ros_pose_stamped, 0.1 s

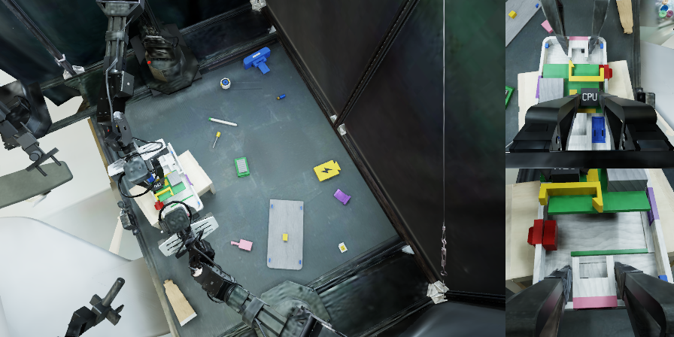R -147 -70 156, -5 85 -52, 100 6 0, 33. L -172 15 190, 3 -57 -82, -100 -6 0, 22. Camera -40 -298 1037, 13 27 -95, 90 -44 0
right_pose: {position: {x: -0.1470, y: -0.0703, z: 0.1563}, orientation: {x: -0.599, y: -0.634, z: -0.337, w: 0.356}}
right_gripper: {position: 0.0330}
left_pose: {position: {x: -0.1716, y: 0.0152, z: 0.1901}, orientation: {x: 0.695, y: -0.653, z: 0.218, w: 0.206}}
left_gripper: {position: 0.0215}

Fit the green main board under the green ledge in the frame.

right_pose: {position: {x: -0.1471, y: -0.0704, z: 0.1564}, orientation: {x: -0.598, y: -0.634, z: -0.337, w: 0.356}}
right_gripper: {position: 0.0000}
left_pose: {position: {x: -0.1718, y: 0.0103, z: 0.1942}, orientation: {x: 0.690, y: -0.652, z: 0.226, w: 0.220}}
left_gripper: {position: 0.0000}
